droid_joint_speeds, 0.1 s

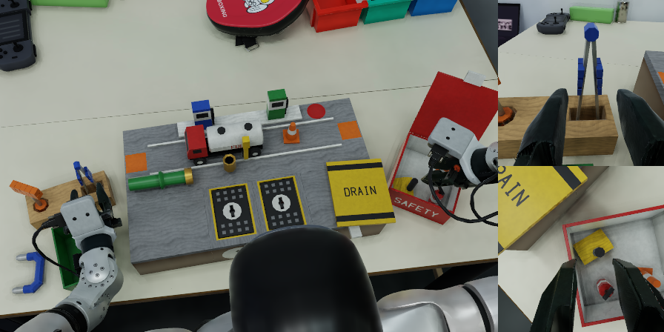R joints -22 -91 28 13 45 25 62, 271 -311 118, 36 37 -86, 72 -69 0, 27. L joints -17 76 -68 -5 -70 -41 38, 330 287 97, 97 20 -14, 20 -98 1, 36. Camera -55 55 849, 46 -7 -88, -14 -99 0

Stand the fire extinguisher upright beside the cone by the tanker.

[0.00, 0.08, 0.08, 0.32, -0.23, -0.30, 0.20, 0.65, 0.00, 0.00, 0.00, 0.00, 0.00, 0.00, 0.00, 0.56]
